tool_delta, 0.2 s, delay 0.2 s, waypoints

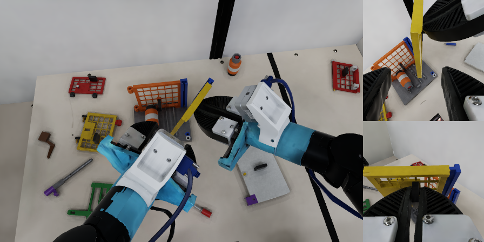R 42 427 218, -79 35 51, 54 1 84, 8. L -23 429 157, 32 56 77, 81 26 -52, 57. Camera 686, 0 91 42, 100 0 0

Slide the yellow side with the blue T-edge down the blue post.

R500500500500500500492 L498500527500500500475
